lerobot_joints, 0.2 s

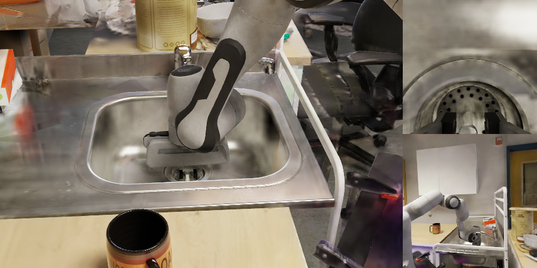R joints -14 58 4 -103 -9 161 98, 594 -95 -7, 0 1 -100, -83 -56 0, 26. Camera 95 757 751, 40 -74 -54, -88 -48 0
{"j1.pos": -13.7, "j2.pos": 57.9, "j3.pos": 3.8, "j4.pos": -103.0, "j5.pos": -8.6, "j6.pos": 160.6, "j7.pos": 97.7, "grip.pos": 34}

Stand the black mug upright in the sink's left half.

{"j1.pos": -13.9, "j2.pos": 56.5, "j3.pos": 4.0, "j4.pos": -104.1, "j5.pos": -8.6, "j6.pos": 160.2, "j7.pos": 97.7, "grip.pos": 35}
